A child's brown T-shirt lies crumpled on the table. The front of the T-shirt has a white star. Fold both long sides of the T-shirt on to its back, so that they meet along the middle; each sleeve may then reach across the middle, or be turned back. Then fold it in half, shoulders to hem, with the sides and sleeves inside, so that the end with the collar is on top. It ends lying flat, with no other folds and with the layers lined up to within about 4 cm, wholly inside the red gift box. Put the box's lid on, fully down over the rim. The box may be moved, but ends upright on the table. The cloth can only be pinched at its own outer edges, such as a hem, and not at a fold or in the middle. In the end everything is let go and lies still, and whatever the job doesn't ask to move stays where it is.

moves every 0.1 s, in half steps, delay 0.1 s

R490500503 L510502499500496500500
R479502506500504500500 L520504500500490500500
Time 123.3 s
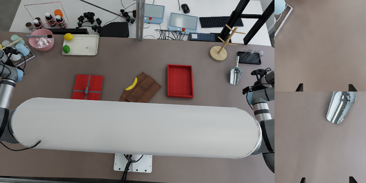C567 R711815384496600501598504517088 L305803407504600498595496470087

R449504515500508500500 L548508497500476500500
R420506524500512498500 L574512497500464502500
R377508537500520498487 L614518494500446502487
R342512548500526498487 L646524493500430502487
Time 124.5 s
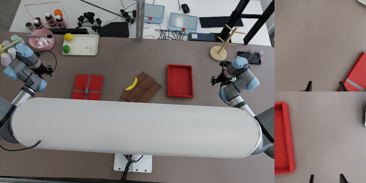C567 R651821402499600500598501482051 L358813404501600500582499558052

R236520573500544498489 L768542485500370502487
R236522573500544498492 L772542485500370502492
R236522573500544498500 L774544484500368500495
R236522573500544498500 L776544484500368500500
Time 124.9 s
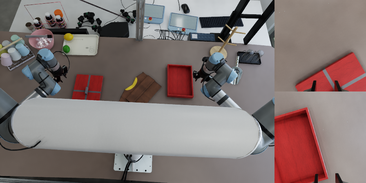C567 R619823412500600500593500464039 L387817403500600500545500589039

R238522573500542500500 L776544482500368500500
R238522573500542500500 L774542482500368500500
R238520573500542500500 L772542483500368500500
R238520573500544500500 L766544483500370500500
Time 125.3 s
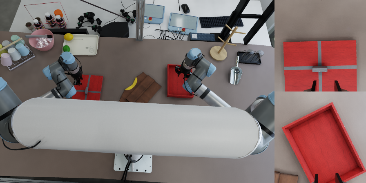C567 R588826421500600500585500448039 L418822402500600500495500600039

R242526570500542500500 L758546484500376500500
R246530570500542500500 L750548485500380500500
R256542567500540500500 L738556484500388498500
R265550564500538500500 L728562485500394498500
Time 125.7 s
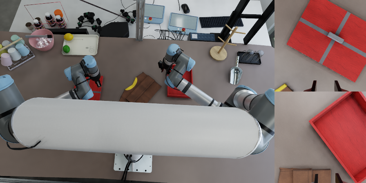C567 R558830430500600500575500434039 L448828400500600500446500584039

R287560558500534500500 L710570487500406500500
R306566552500530500500 L694574488500416500500
R337564543500526500500 L664568489500430500500
R363560536500522500500 L640562490500442500500
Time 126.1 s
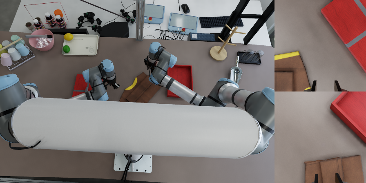C567 R533837437501600500565500424039 L472837399500600500418500558039

R396546527500516502500 L604548494500458500500
R424536520500512502500 L578538494500468500500
R451522511500506502500 L550524497500480500500
R470514505 L530514497500488500500
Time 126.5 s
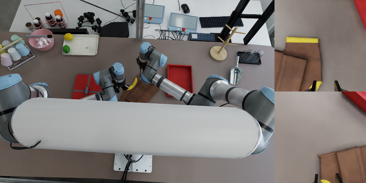C567 R522842440500600500560500420039 L484842398499600500410500543039

R482506502 L518508498
R490504501 L510502499
R494500501 L506500499
R496500500 L504500500
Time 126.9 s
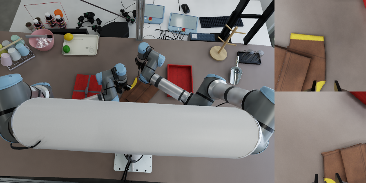C567 R520843441500600500559500419039 L486843398499600500408499540039

hold
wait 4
R500506498 L498508498
R500514498 L498514496
R500532496 L493534493
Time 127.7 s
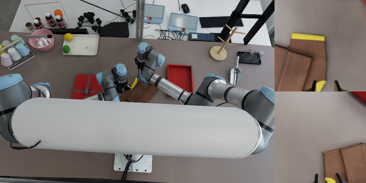C567 R519843440500600500559500419039 L486844398500600500408500540039

R499550494500498498500 L489552491
R499566492500496498500 L485572489500498500500
R499578492 L485584487
R497574492 L487580489
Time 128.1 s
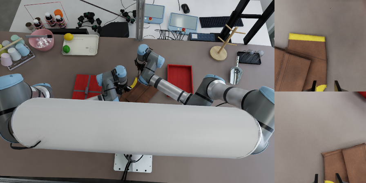C567 R519850440500600500560500420039 L486850397500600500408500540039

R497568494 L489572491
R500552496 L491556495
R500538498 L492540497
R500524500500500500461 L494526499500498500461
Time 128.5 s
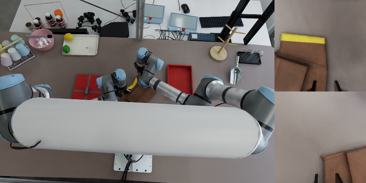C567 R519857439501600500561500421039 L485858396500600500408500540039

R500514500500500500461 L494516499500498500461
R500508500500500500461 L496510498500498500461
L496506500
R500502500500500500472 L496504500500500500469
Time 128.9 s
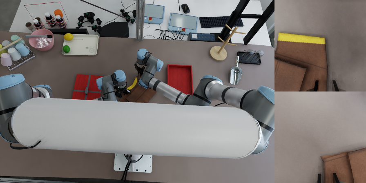C567 R519859439500600500561500421013 L485859396500600500408500539014

R500500500500500500488 L496502500500500500485
R500500500500500500489 L496502500500500500488
R500500500500500500489 L498502500500500500488
R500500500500500500489 L498500500500500500488
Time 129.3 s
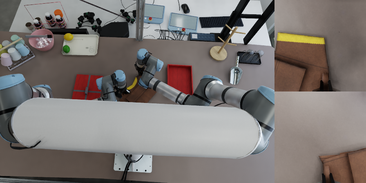C567 R519859439500600500561500421012 L484860396500600500408500539011

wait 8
R500496500498500502490 L502496500
R500492500 L502492498
R502480500496498504490 L502480496504502498490
R506470501495498507490 L502470496508504497490
R513452505493498509490 L498452496510510495490
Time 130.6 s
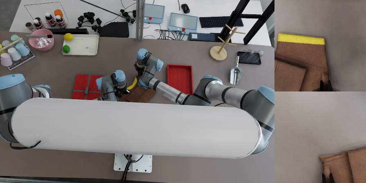C567 R518858439499600499561500421011 L484858396501600501408500539011

R521440504491500511490 L496440498513514493490
R522420502489502513490 L494420503513522491490
R526404499487506513490 L491404509515530488490
R530384497485510516490 L484382520517540486490
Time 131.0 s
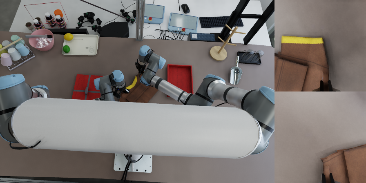C567 R520850439494600495561500421011 L484850396504600506411501546011

R534366497486512518490 L479366530518548484490
R536348496486516520490 L474348545518558484490
R538336498486518520490 L473336555518566484490
R538328502488522517490 L471326573516576484490
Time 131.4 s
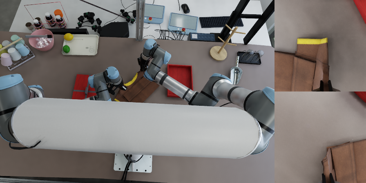C567 R523834438487599490557499418011 L482834400513599511423503563011

R539322506490526517490 L471322587515582486490
R538320514491528513490 L470320604513586489490
R536320520493530511490 L472320617511588489490
R535322531495530509490 L479320631507586491490
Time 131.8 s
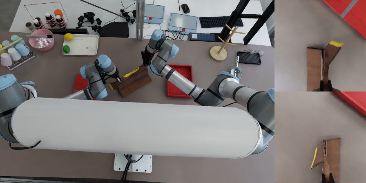C567 R527813439479597487549499413011 L478813411522597511448502586011

R534324539497530506490 L482322639507586493490
R531324549499528506490 L485326650506582495490
R526324558500526504490 L490328658504580496490
R525328572500524502490 L495330665502576498490
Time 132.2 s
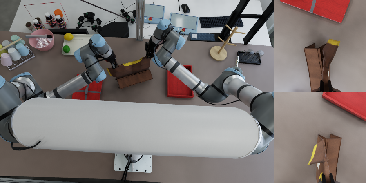C567 R530792444475596489538499407011 L476792428527596504482501598011

R522332582500520502490 L499332671502572498490
R520334596500514500490 L504334677500566500490
R519338609502510500490 L506336680500562500490
R518346615502504500490 L508344676500556500490
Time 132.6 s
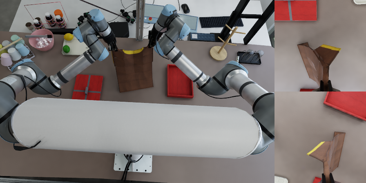C567 R533773454474596491531499405011 L476773448527596497511500599011

R516352619 L507350672500552500490
R516364617500496500490 L508364658500546498490
R514376615500494500490 L507374646500542498490
R511392607500490500490 L507392628500534498490
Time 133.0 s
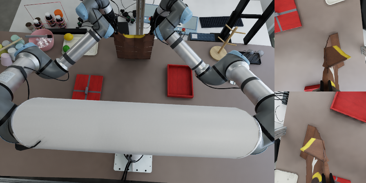C567 R534756468474596491531500405011 L477756469526596491532501595011

R510404601500488500490 L506406614500528500490
R509420588500488500490 L506422596500522500490
R508434578500488500490 L504436582500516500490
R506450560500492500490 L502452560500512500490
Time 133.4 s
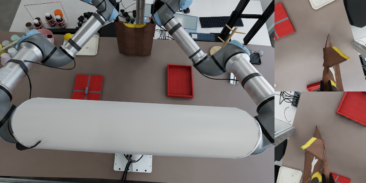C567 R535745479475596490535499407011 L478745482525596488543501590011

R504462544500494500490 L503464546500508500490
R503474530 L501476528
R504482518 L502484518
R503488512 L501490510
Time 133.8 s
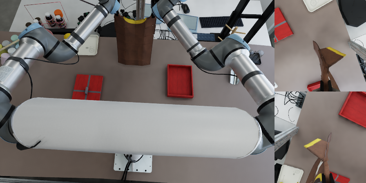C567 R535742484475596489538499407011 L478741487524596487546501589011

R505492506 L501494506
R504494504 L500496504
R504494504
R502496504
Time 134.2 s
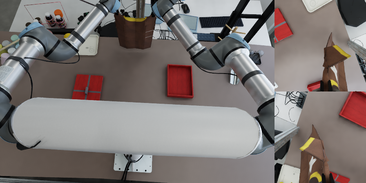C567 R535741485475596489538499408011 L478741487524596487546501589011

R502496502
hold
hold
hold
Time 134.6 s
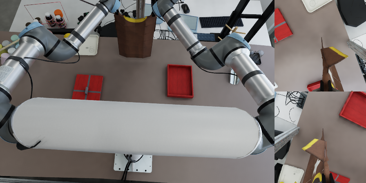C567 R535741485475596489538499407011 L478741488524596487546501589011

hold
hold
hold
hold
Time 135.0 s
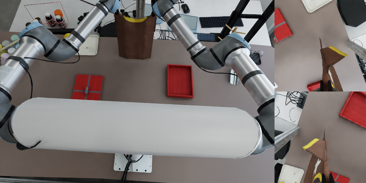C567 R535740485475596489538499407011 L478741488524596487546501589011

hold
hold
hold
hold
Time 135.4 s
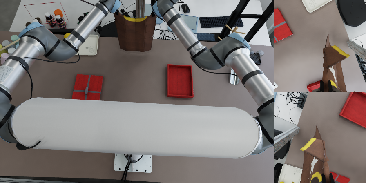C567 R535740485475596489538500407011 L478740488524596487546500589011

hold
hold
hold
hold
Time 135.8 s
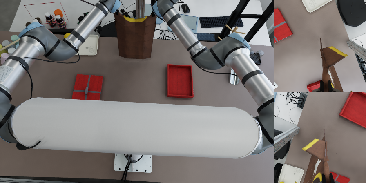C567 R535740485475596489538499407011 L478740488524596487546500589011

hold
hold
hold
hold
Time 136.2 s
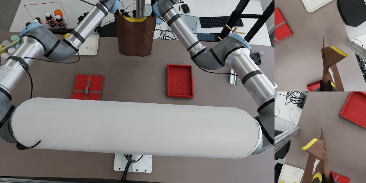C567 R535740485475596489538499407011 L478741488524596487546501589011

hold
hold
hold
hold
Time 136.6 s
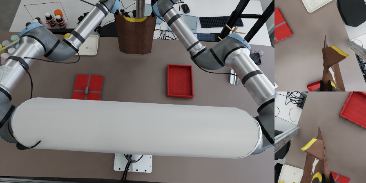C567 R535741485475596489538499407011 L478741488524596487546501589011

hold
hold
hold
hold
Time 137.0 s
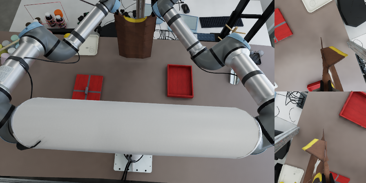C567 R535741485475596489538499407011 L478741488524596487546501589011

hold
hold
hold
hold
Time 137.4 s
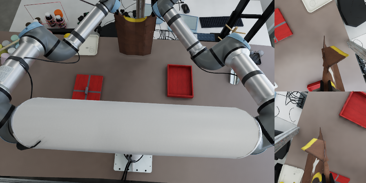C567 R535741485475596489538499407011 L478741488524596487546501589011

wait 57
R501500492 L499500492
R500500484 L500500482
R502500458 L502500458
R505504435498500498490 L502502436498500500490
R506504399496500498490 L502504401496500502490
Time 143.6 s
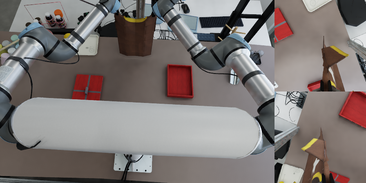C567 R535740482475596489538500407011 L479740485524596487546500589010

R507506371494500499490 L505502371494498503490
R509506332492502497490 L505504333492498505490
R512506304490502497490 L506502304490498505490
R514504277487502495490 L508502280488498505490
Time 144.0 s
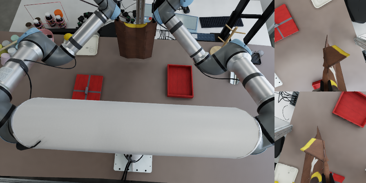C567 R536740466476596487538497407011 L480740468523596485546503589010

R516504261487502495490 L508502264488498505490
R515504253487502495490 L507504254486498505490
R515506247487500495490 L505504248487498507490
R514506245485500493490 L502506246487500507490
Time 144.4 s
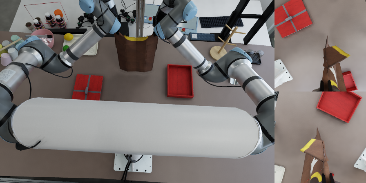C567 R537740438477596482537492407011 L481740440521596480545509589010

R512508245485500493490 L500506247487500507490
R510508246485500493490 L498508247487500509490
R508510246485498491490 L498508247487500509490
R504512246485498491490 L497510247487502509490
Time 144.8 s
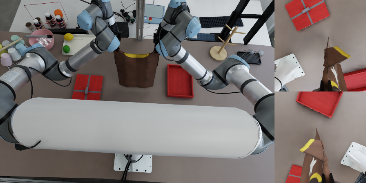C567 R538741407480595477537485408011 L482741410518595475545515588010

R502512244483498492490 L495510247485502510490
R502512246483498492490 L493512249485502510490
R501514249483498492490 L491512250485502510490
R503518271485498491490 L491518272487500509490
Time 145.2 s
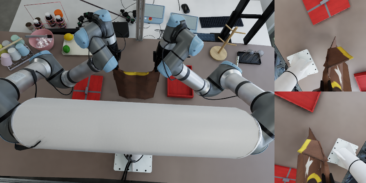C567 R538742377483594470537478410011 L482742379514594469545522586010

R501524295489500493490 L491522294489500509490
R502536341493504495490 L492534342495496507490
R502546381498508496490 L492544382498492504490
R502562439504512500490 L494560442504488500490
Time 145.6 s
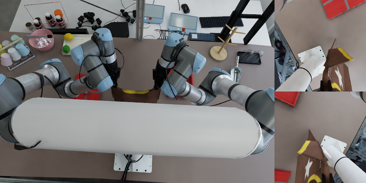C567 R538745354486593466536473411011 L482745356511593465544527586010

R501574486508516501490 L495572488508484497490
R500588542515520505490 L494586543514480495490
R500598582519522506490 L495598585517476492490
R499604613521524506490 L496606615521474492490
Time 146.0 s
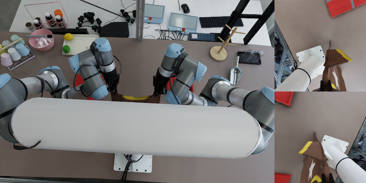C567 R538754354483594471530477407011 L481754356514594470538523589010

R501610631523526506490 L495610633523472492490
R502614642525528506490 L494614643523470494490
R503618646524530504490 L493616647523470494490
R503622644524532502490 L493620647524468496490
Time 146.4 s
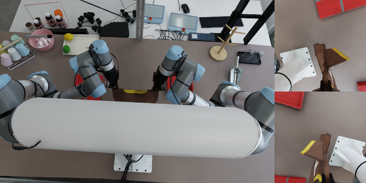C567 R538767369478596483520487403011 L481767371520596481529513595010

R503624644522534500490 L493624645524466498490
R502628640522536498490 L492626643522464502490
R504630638522538496490 L494630641522462504490
R504632634519540492490 L496630635521460506490
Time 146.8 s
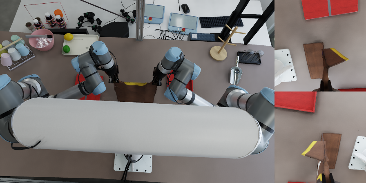C567 R538782386477597495506496400011 L481782389523597493515504599010

R501634629519540490490 L497632631519460508490
R500626619517538490490 L496624619517462508490
R501618608515534490490 L497616609515464509490
R501600590511530493490 L495600593513470507490
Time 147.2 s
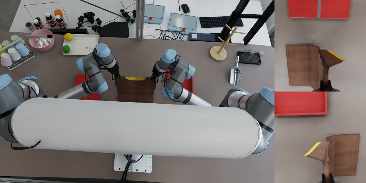C567 R538797402481598506490504401011 L481797404520598504499496600010

R502586576509524493490 L496586579511474505490
R500566556508518495490 L498564559508480503490
R498548542506514497490 L498546544506486503490
R497530526504508498490 L499530528504490502490
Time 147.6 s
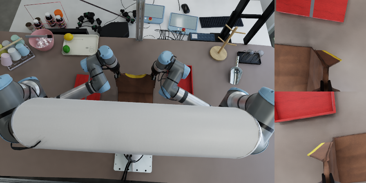C567 R538807410484598512480509402011 L480807413517598510489492599010

R498518516502506500490 L500516518502494502490
R497510508 L501508510
R498506504 L501504506
hold
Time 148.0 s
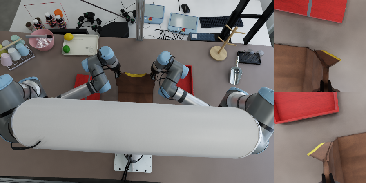C567 R538809412485598513478509403011 L480809415516598511487491599010

hold
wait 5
R500504504500500498490 L500504504
R501508510500502496490 L501508510502498502490
R501522526499506494490 L503522526501494506490
